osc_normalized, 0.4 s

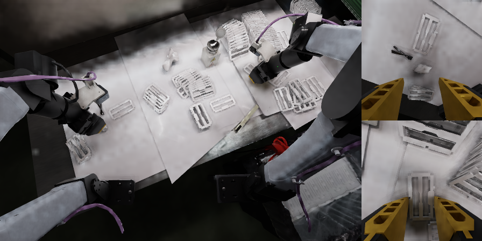R 401 -310 24, 26 22 -94, 64 -77 0, 43. L 220 255 82, 11 -10 -99, -64 -77 1, 60. Camera 55 -13 573, 29 -1 -96, -3 -100 0

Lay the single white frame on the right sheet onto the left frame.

[-0.005, 0.032, 0.305, -0.005, 0.000, 0.038, 0.18, -0.102, 0.154, 0.057, 0.023, 0.048, 0.155, -0.29]
